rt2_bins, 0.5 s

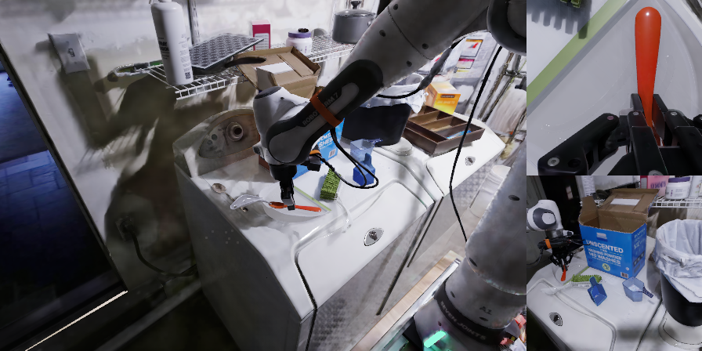R 453 94 22, -17 -17 -97, -75 67 2, 16. Camera 17 517 567, 65 -48 -59, -58 -81 1

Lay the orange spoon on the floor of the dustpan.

0 128 128 126 128 128 128 255
